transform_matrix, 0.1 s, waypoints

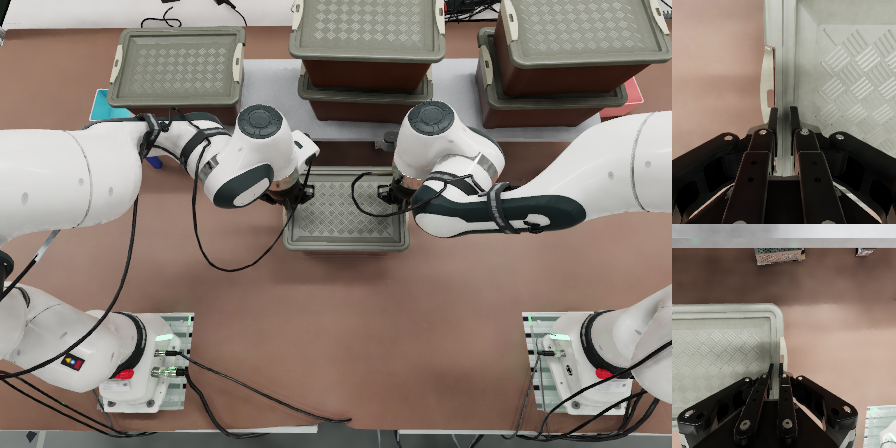R 306 -106 149, -1 -1 -100, -4 -100 1, 12. L 310 163 150, -1 0 -100, -1 -100 0, 12. Camera -43 32 1036, 32 2 -95, 0 -100 -3
right matrix: 0.999 -0.037 -0.008 0.306 -0.037 -0.999 -0.012 -0.106 -0.007 0.012 -1.000 0.149; gripper: 0.012
left matrix: 1.000 -0.014 -0.009 0.310 -0.014 -1.000 0.001 0.163 -0.009 -0.001 -1.000 0.150; gripper: 0.012

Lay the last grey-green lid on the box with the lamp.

right matrix: 0.999 -0.032 -0.007 0.308 -0.032 -0.999 0.003 -0.104 -0.007 -0.003 -1.000 0.159; gripper: 0.000
left matrix: 1.000 -0.026 -0.002 0.310 -0.026 -1.000 -0.001 0.165 -0.001 0.001 -1.000 0.158; gripper: 0.000
